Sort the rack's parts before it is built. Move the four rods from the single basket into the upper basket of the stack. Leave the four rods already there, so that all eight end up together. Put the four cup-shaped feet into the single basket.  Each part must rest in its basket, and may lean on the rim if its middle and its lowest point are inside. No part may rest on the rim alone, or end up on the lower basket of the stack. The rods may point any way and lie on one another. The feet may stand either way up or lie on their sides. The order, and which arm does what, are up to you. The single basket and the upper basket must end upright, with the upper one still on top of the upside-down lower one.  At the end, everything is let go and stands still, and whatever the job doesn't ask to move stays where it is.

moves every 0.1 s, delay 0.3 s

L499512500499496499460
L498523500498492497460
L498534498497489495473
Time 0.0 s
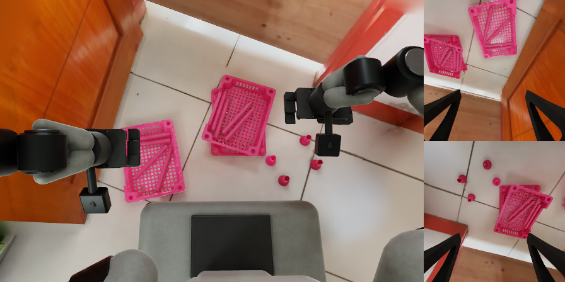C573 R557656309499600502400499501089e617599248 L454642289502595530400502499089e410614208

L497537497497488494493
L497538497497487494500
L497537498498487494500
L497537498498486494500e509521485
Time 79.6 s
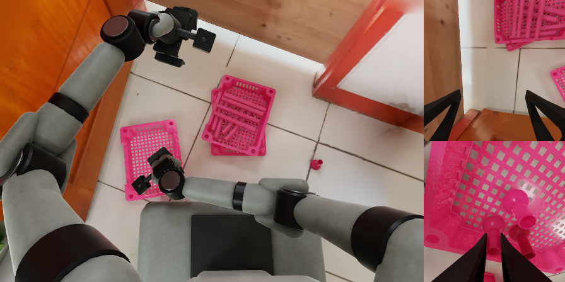C573 R470731296501599512437491578017e545647259 L488663364534591526467537413088e434608268

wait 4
R500500500500500500520
R500500500500500500520
R500500500500500500518
hold
hold
hold
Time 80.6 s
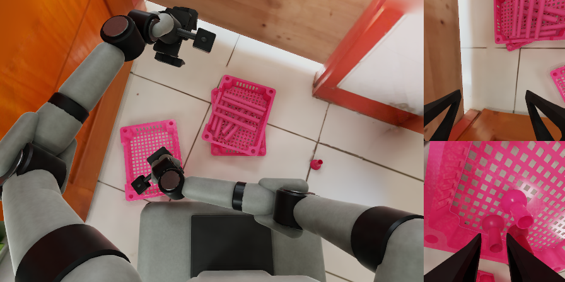C573 R470730296501599512437491578034e545647259 L488663364534591526467537413089e434608268

hold
R500488500
R500477500
R509464501
R518462500499498499500
R533475499498498498507
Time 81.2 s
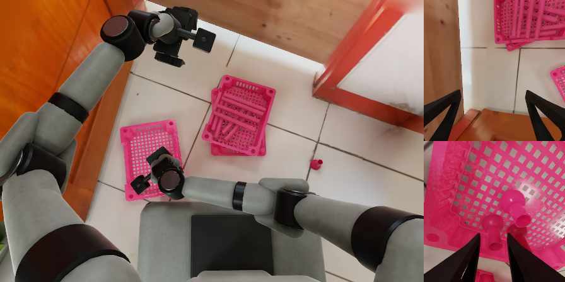C573 R468726296499599513438490578035e547646260 L488663364534591526467537413089e434608268

R540486499498498497507
R544495497498498497505
R544498497498497498500
R543499497497496498500
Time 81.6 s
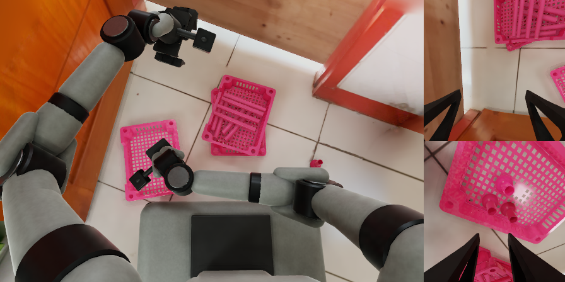C573 R475713297497599513435489575041e558642264 L488663364534591526467537413089e434608268

R543499498498497498500
R542498501499498499500
R541497501498497499500
R542498500498497499500
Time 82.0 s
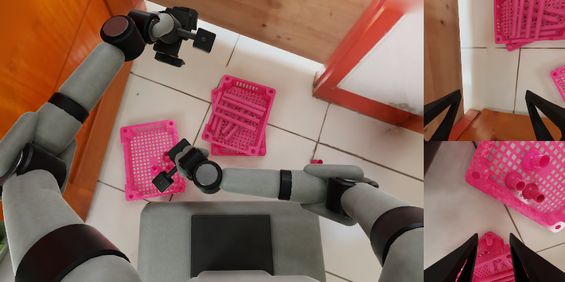C573 R491712296499599510432492572041e572637264 L488663364534591526467537413089e434608268

R541497501499498499500
R542498500498498499500
R541498501498497499500
R542497502498497499500
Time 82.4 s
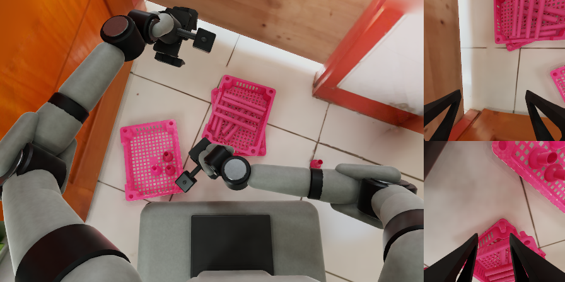C573 R505710296498600509428493569041e585632262 L488663364534591526467537413089e434608268

R541497501
R541498501499498499500
R540498500498497499500
R541498501498497499500
